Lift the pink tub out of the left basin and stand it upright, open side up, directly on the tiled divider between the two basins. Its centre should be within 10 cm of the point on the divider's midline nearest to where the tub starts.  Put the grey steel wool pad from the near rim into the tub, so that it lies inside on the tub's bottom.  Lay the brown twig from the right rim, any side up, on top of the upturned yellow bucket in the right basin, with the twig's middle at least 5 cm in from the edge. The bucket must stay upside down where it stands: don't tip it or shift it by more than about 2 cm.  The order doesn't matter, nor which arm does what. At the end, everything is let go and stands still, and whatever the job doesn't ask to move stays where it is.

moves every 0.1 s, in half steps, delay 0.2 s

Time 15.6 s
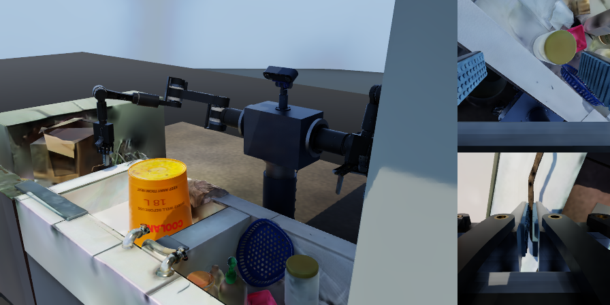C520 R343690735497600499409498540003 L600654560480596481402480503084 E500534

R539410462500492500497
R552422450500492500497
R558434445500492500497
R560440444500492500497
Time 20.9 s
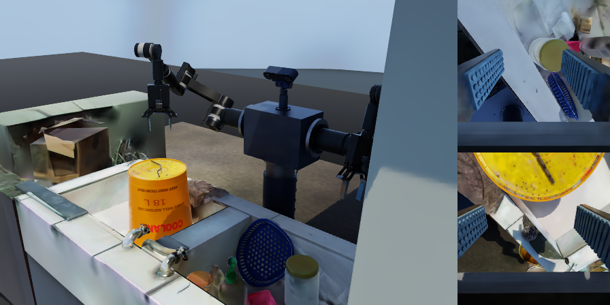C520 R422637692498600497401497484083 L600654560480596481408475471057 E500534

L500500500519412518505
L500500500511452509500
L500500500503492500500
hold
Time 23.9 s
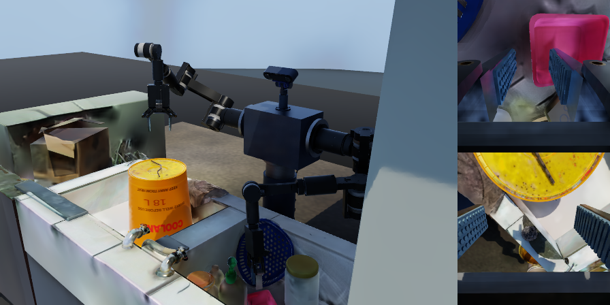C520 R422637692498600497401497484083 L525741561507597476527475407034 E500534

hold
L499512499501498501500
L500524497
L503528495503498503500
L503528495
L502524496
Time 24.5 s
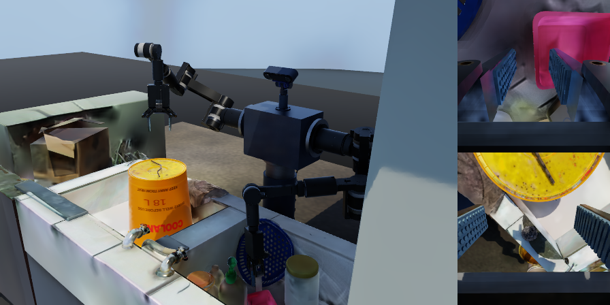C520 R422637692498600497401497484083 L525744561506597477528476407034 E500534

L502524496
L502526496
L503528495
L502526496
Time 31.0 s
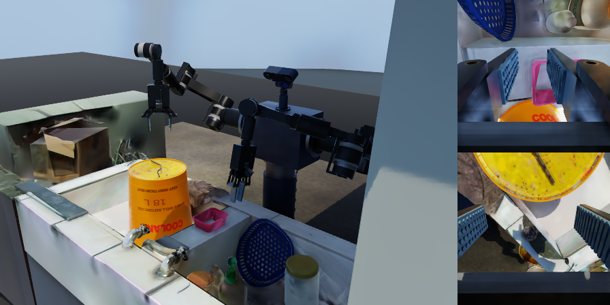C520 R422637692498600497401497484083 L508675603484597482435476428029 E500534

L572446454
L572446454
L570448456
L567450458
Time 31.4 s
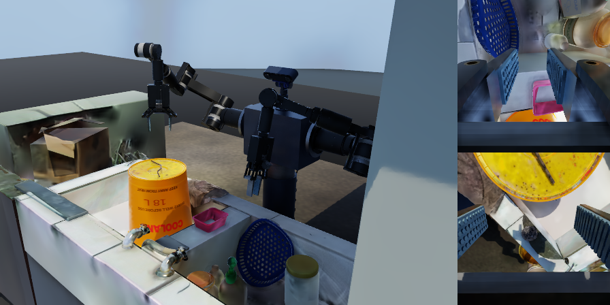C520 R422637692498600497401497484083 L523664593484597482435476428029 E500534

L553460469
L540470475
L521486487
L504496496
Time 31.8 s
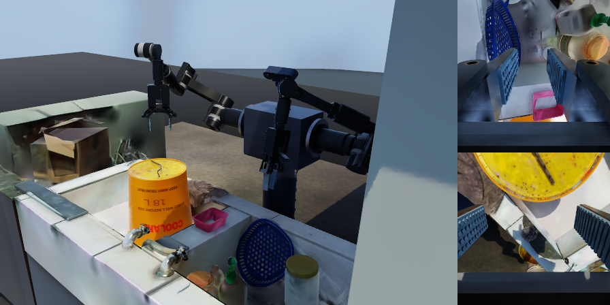C520 R422637692498600497401497484083 L535655585484597482435475428029 E500534

hold
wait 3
R496506504500502500500
R487524512500508500500
R476546521500516497500
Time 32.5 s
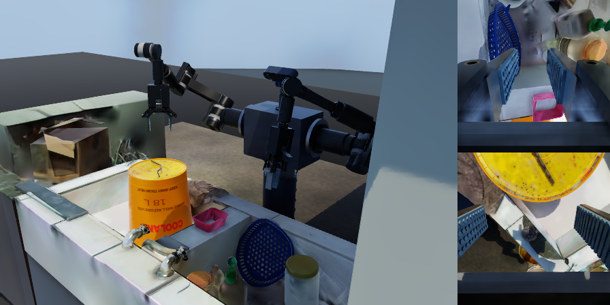C520 R422637692498600497401497484083 L537654584484597482436475427029 E500534

R468568534500524497500
R465588545500528497500
R467602553500532497500
R474610561502536496500
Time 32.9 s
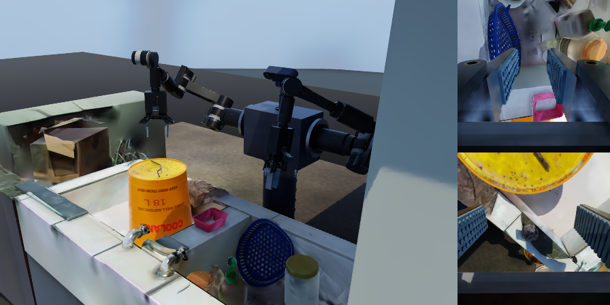C520 R417648697499600497400499497083 L537654584484597482436476427029 E500534

R485612567502536496500
R495612569500536497500
R505606568501536499500
R515596565503534497500
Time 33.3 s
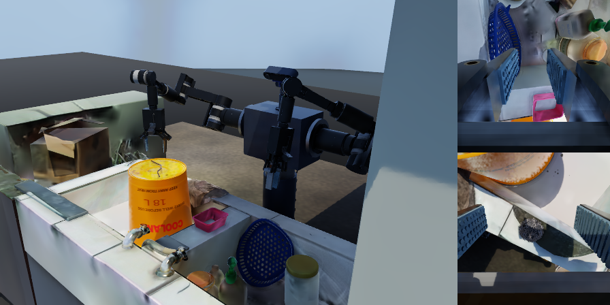C520 R413671709500600498403501523083 L537654584484597482436476427029 E500534

R521582559501528499500
R521566548501524499500
R518548535501518499500
R512528522503510500500
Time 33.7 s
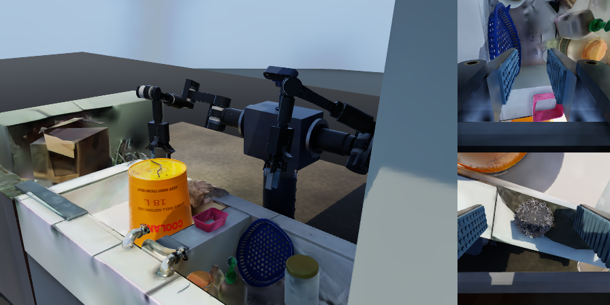C520 R416689722501600499410501544083 L537654584484597482436476427029 E500534

R505510509
hold
hold
hold
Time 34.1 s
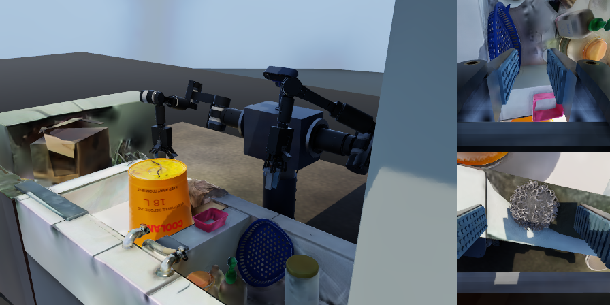C520 R418694726501600501414500550083 L537654584484597482436476428029 E500534

hold
R499512501
R497524500497500500500
R499524501
R499524501
R500526500
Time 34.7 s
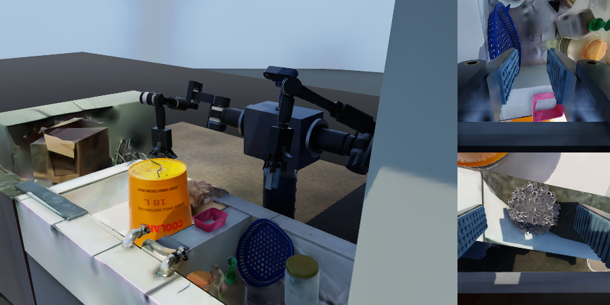C520 R418697726501600500414501551083 L537654584484597482436476428029 E500534

R500518500
R500506503500500500460
R500500500500500500460
R500500500500500500460
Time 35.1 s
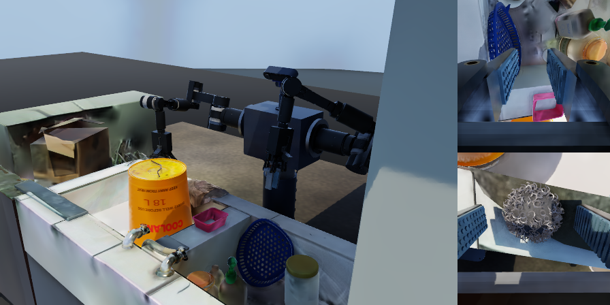C520 R418701726501600499414501551079 L537654584484597482436476428029 E500534

R500500500500500500460
R500500500500500500460
R500500500500500500460
R500500500500500500460
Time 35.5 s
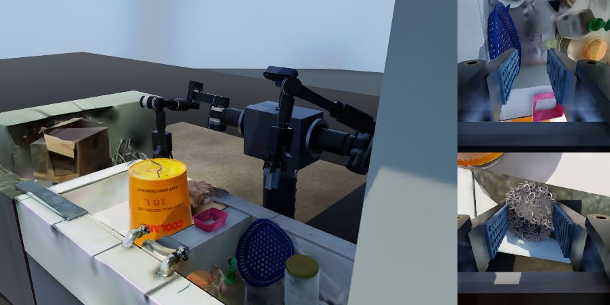C520 R418701726501600499414501551041 L537654584484597482436476428029 E500534

R503474497500496500490
R507448496
R534434475500492500490
R558432456500490500490
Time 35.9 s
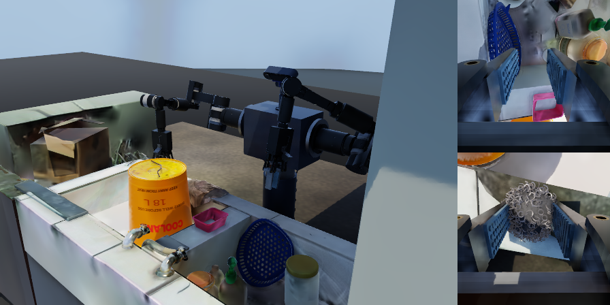C520 R418698726501600500413501550041 L537654584484597482436476428029 E500534

R569434448500488500490
R574438447499488501490
R576440447499488501490
R576440447500488500490
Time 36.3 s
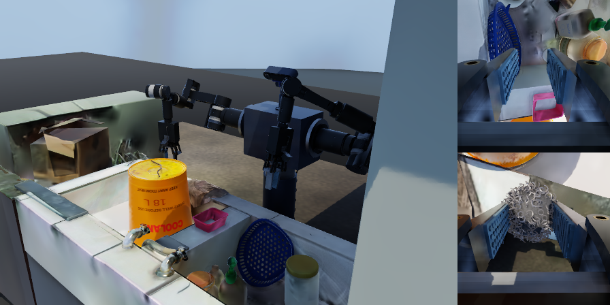C520 R430684717501600499410501544041 L537654584484597482436476428029 E500534

R575440446501488501490
R575440446501488501490
R576440447500488500490
R576440447500488500490
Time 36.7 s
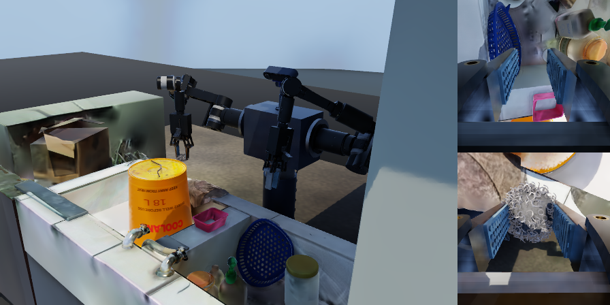C520 R446672706501600500407501537041 L537654584484597482436476428029 E500534

R576442447500488500490
R575444449499488501490
R557456459500490503490
R543466470501494501490
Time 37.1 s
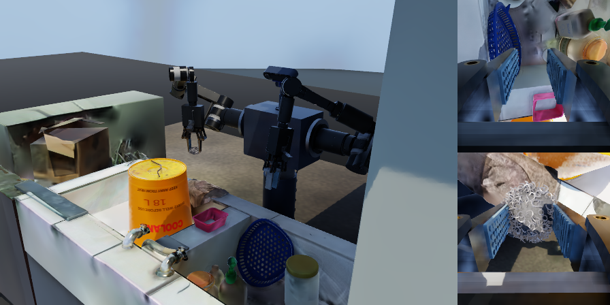C520 R462659695501600500405501530041 L537654584484597482436476428029 E500534

R523482484
R507496496
hold
hold
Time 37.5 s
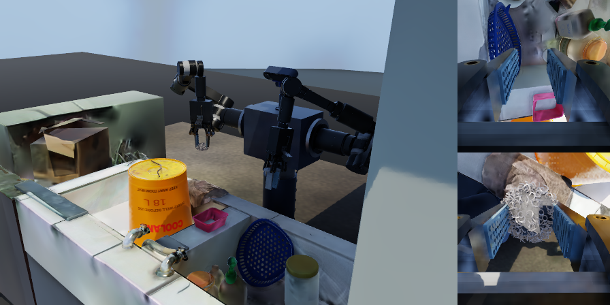C520 R469654690501600500404501526041 L537654584484597482436476428029 E500534

R500502494499498499490
R500504476497492497490
R503508452496484498490
R504514429493478498490
R505520410490472495490
R507526394489466497490
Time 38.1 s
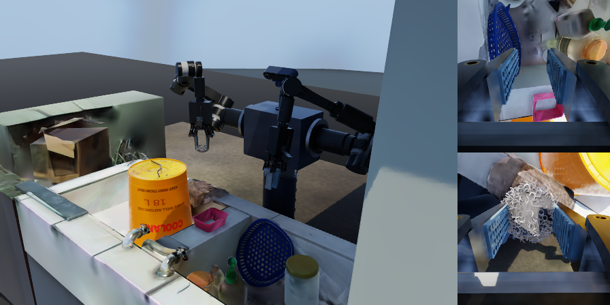C520 R469654685502600498402502521041 L537654584484597482436476428029 E500534

R509532382487464498490
R512538373486460496490
R514546369485458498490
R517554366484458501490
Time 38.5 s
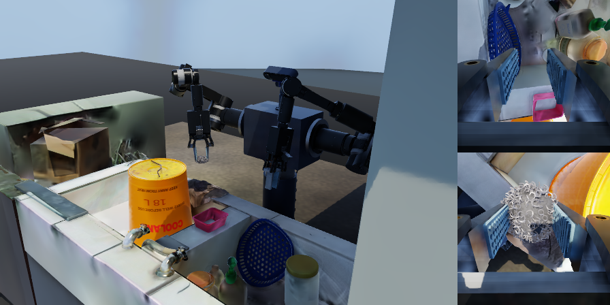C520 R470660660506599489401505491041 L537654584484597482436476428029 E500534

R520558369484456503490
R523560377483458505490
R526560385484460506490
R525560394485462508490
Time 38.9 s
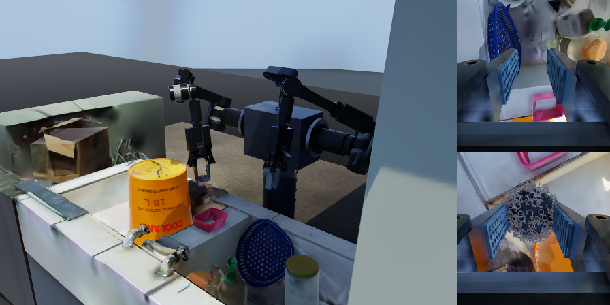C520 R474671632510597479409501459041 L537654584484597482436476428029 E500534

R526556409487466506490
R524550425488470505490
R522542440491476505490
R518532457493484504490
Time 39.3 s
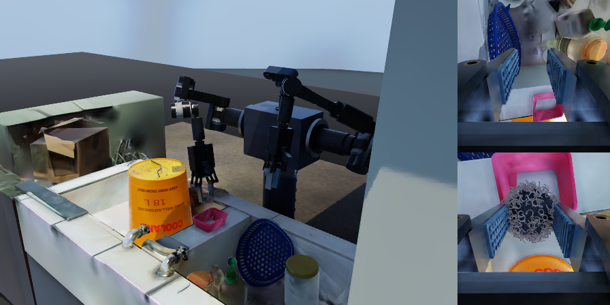C520 R478681612512595472422492438041 L537654584484597482436476428029 E500534

R513520475494490503490
R503508492
hold
hold
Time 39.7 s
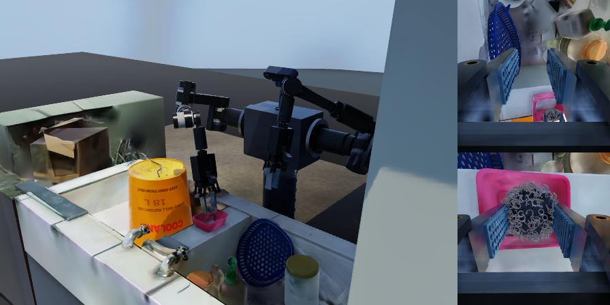C520 R481687603513594468431485429041 L537654584484597482436476428029 E500534

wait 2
R503512500
R507524499
R508528500
R508528500
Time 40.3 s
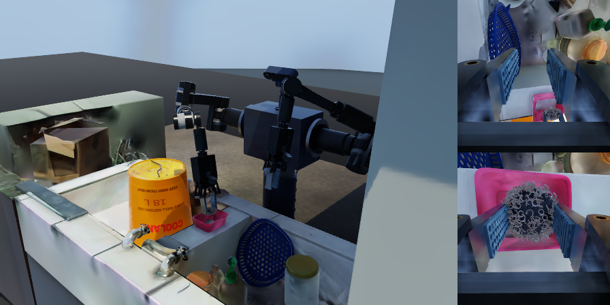C520 R481689602513594468432485428041 L537654584484597482436476428029 E500534

R507522502
R503522500
R501526499
R501528499
